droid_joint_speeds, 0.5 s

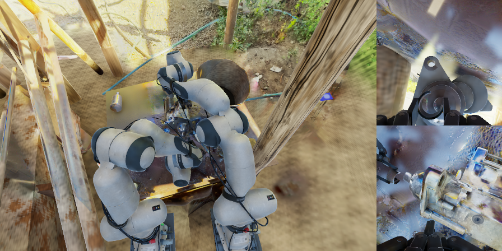R joints 8 42 15 -63 -10 88 -92, 642 -26 235, -27 -9 -96, 88 37 -28, 0. L joints 13 17 -46 -155 150 120 -6, 472 -22 113, 90 -15 -40, -1 93 -37, 35. Camera -163 3 1209, 56 -4 -83, -10 -99 -3

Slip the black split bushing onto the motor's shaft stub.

[0.00, 0.00, 0.00, 0.00, 0.00, 0.00, 0.00, 1.00, -0.09, -0.03, 0.08, 0.00, 0.00, 0.02, -0.03, 1.00]
